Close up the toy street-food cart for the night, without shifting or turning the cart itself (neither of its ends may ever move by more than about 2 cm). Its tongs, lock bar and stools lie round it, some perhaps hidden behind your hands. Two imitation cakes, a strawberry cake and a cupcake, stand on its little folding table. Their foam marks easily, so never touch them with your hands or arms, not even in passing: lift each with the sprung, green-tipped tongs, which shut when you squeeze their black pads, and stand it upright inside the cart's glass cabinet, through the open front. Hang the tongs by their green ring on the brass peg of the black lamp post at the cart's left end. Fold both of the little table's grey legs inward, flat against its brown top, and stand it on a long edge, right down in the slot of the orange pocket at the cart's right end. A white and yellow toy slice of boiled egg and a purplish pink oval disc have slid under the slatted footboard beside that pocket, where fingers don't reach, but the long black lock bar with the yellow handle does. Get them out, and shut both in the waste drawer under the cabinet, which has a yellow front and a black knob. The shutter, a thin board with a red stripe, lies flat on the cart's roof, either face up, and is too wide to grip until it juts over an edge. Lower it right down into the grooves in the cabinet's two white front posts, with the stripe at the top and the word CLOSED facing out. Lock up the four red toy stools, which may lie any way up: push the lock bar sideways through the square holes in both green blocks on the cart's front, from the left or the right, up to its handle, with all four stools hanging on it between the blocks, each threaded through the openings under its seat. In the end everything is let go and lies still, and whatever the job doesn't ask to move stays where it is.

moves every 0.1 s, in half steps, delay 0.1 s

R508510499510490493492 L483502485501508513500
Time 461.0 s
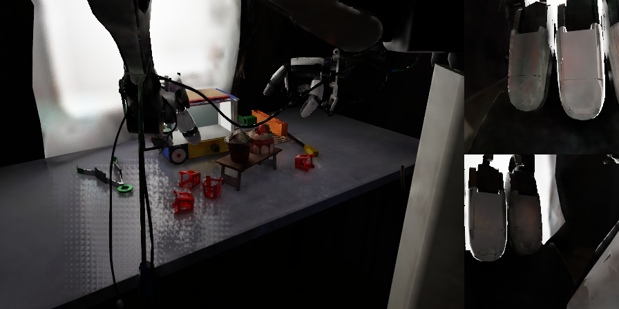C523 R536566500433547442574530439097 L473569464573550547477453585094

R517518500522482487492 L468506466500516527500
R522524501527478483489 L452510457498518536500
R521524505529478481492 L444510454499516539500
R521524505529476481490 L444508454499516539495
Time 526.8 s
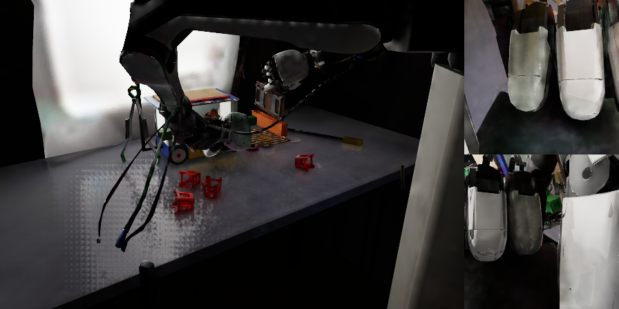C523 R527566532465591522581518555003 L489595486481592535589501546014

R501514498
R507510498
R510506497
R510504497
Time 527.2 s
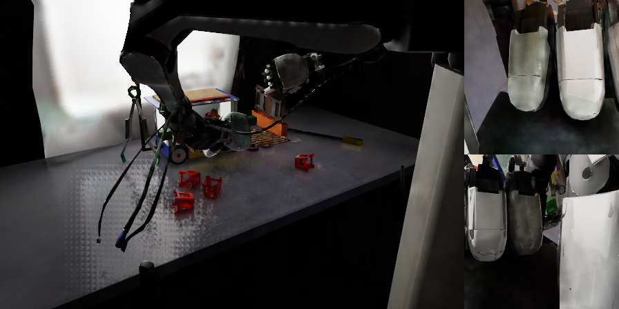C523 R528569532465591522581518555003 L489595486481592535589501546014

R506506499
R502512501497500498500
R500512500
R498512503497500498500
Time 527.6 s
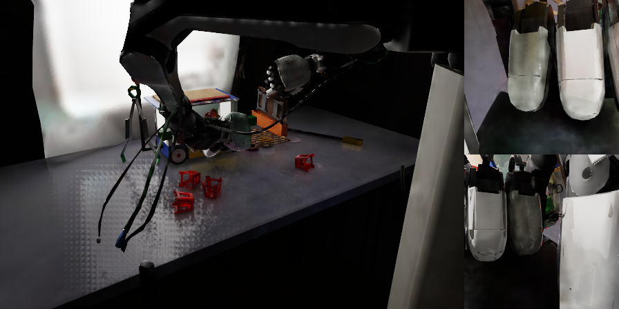C523 R529570532466591521582518555003 L489595486481592535589501547014

R498512503495500496500
R498512506494500495500
R498512506495498496500
R496514505
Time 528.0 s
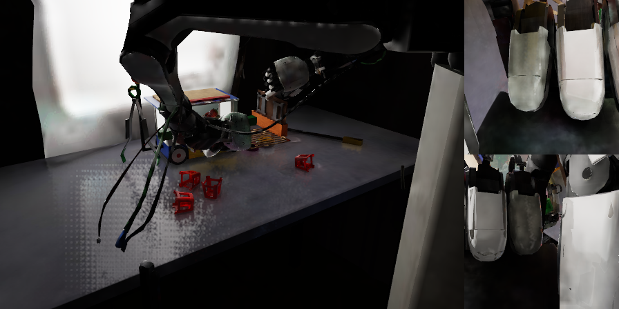C523 R529572532468593518582518554003 L489595486481592535589501547014

R498516503
R497518500
R498518499
R499516502
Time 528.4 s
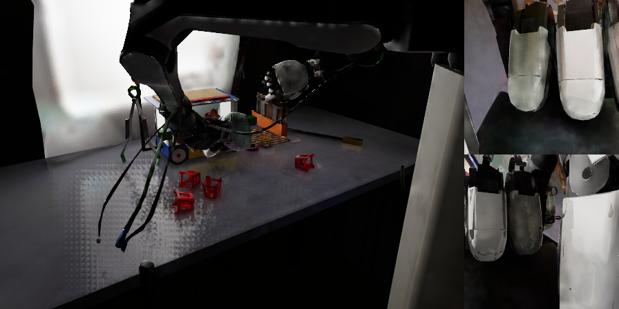C523 R529575533468593517582518554003 L489595486481592535589501547014

R499516502
R499516502
R498516499
R497516500
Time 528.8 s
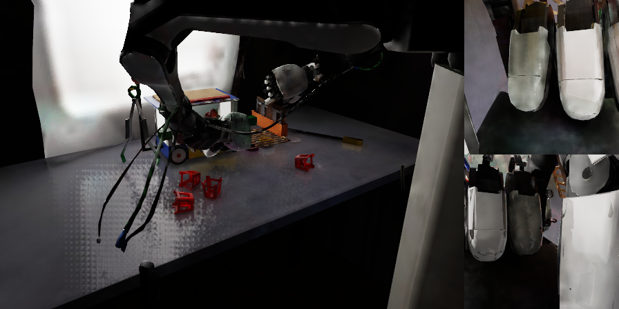C523 R528577533468593517582518554003 L489595486481592535589501547014

R498512499
R498510496
R500510497
R500510497
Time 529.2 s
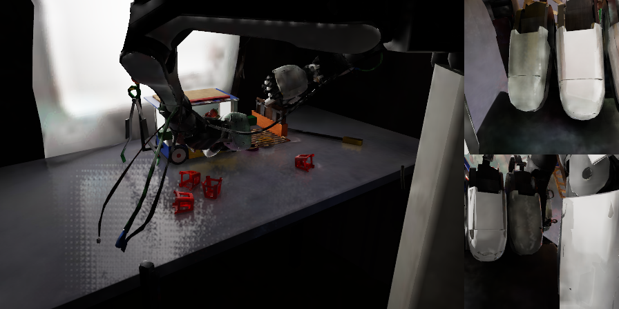C523 R528578533467593517582519554003 L489595486481592535589501547014

R500510497
R500500500
hold
hold
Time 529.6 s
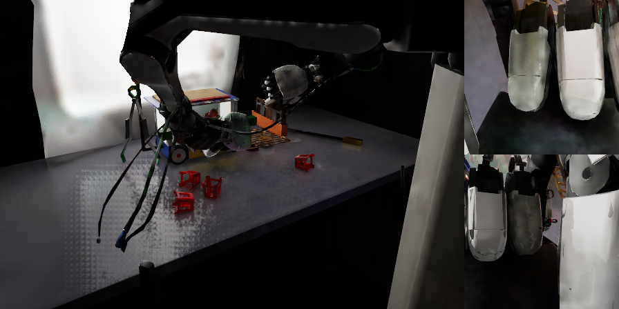C523 R528578533467593517581519555003 L489595486481592535589501547014

hold
hold
R502500501502500501525 L511500481
R502500501500500503525 L520500463
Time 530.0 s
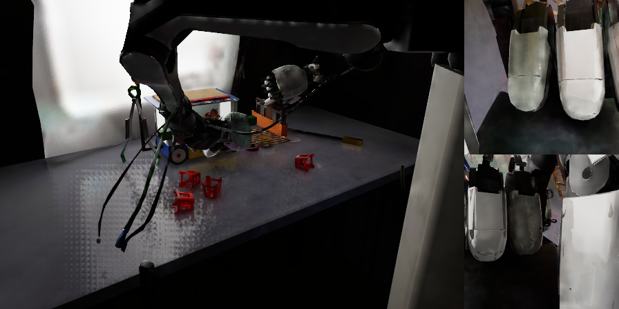C523 R528578533467593517581519555004 L489595486481592535588501547014

R509478492499502502519 L528500448
R515450479499500502512 L529500444
R520434473500500503509 L530500442
R523432475502500504507 L530500442
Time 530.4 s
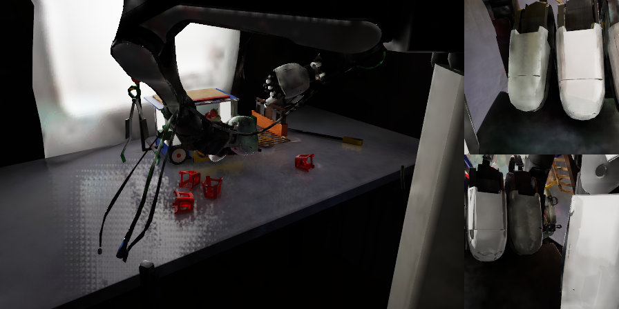C523 R530575530468593516582518555017 L493595478480592535588501547014

R522450467509486502506 L528502441
R522464457514470501505 L528502441
R521478448517462500506 L520502460498502499524
R517486443517460500506 L511502478498504499524
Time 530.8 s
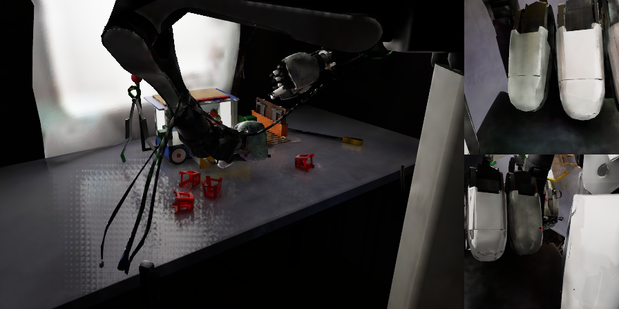C523 R534567523467592518575514565019 L498595469481592535588501547014

R518494441516462499506 L504500491500502500517
R523496442516462499505 L499522484492500501511
R527498443514460498506 L499536477486500502507
R530500445514460498505 L499536477486500505506
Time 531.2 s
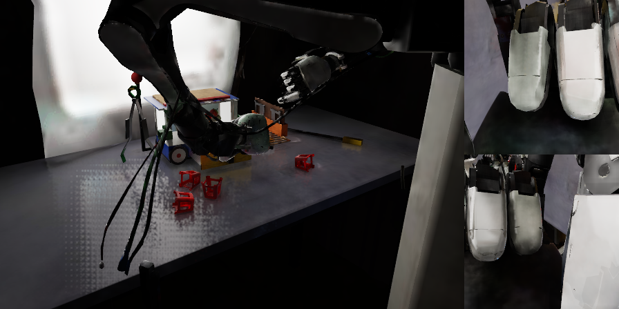C523 R537568512463591520555504583020 L499590470483590541589496546026

R533502448514462498506 L497528483490498503505
R535506449514462498505 L501518488494500501500
R539508450515462496506 L502510494
R543510452514462495506 L501504498
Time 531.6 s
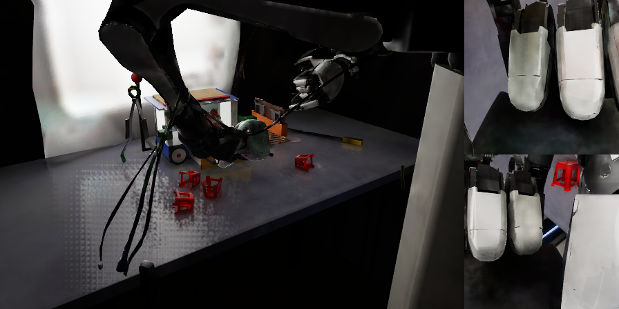C523 R543569502460590520531493595021 L499594468482591537589499546027

R545512456514460495506
R545514459514460495505
R547516463512462494506
R550514462512462494506
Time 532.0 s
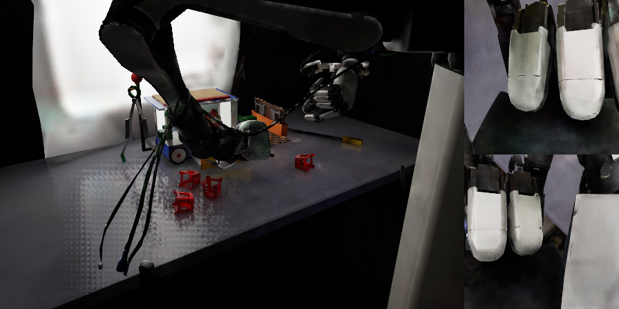C523 R551573494458589519505482598022 L499594468482591536589499546027

R551516468513462492506
R554516470513462492505
R534508480506476495505
R531506485505480496506
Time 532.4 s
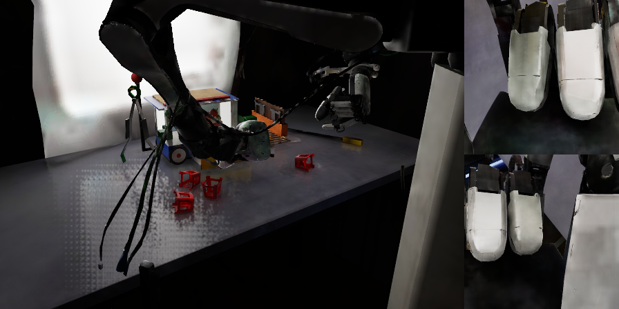C523 R561576489458589517480473594023 L499594468482591536589499546027

R531508485505478496506
R535510486506476495505
R523504489502484497505
R519502491501488498505
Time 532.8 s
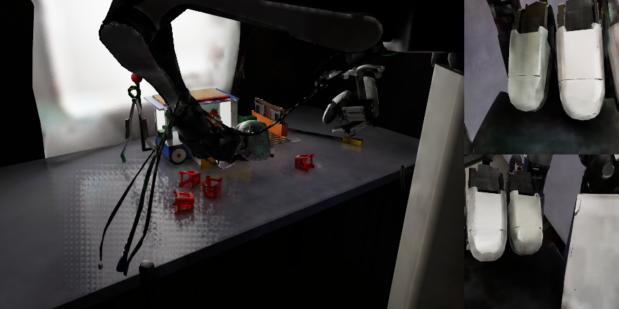C523 R566578487458589516467469589024 L499594468482591536589499546027

R518502493501488498505
R520504493502488497505
R519504494502488497505
R518502493501490498505
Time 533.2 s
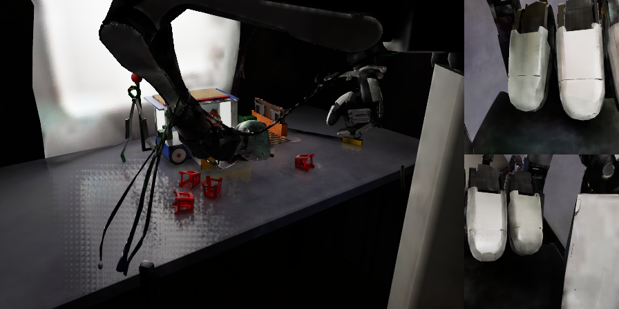C523 R568580487458590515460467585025 L499594468482591536589499546027

R519502491501490498505
R516502492501490498505
R512500494500494497505
R506498495498498499505
